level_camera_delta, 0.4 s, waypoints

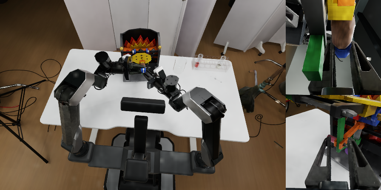R 26 690 536, -66 7 75, 75 1 66, 23. L 0 607 492, 99 -8 -13, -4 -96 29, 22. Camera 902, 1 87 50, 100 -1 0

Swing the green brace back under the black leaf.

R505497494500500500501 L500524491518501501478
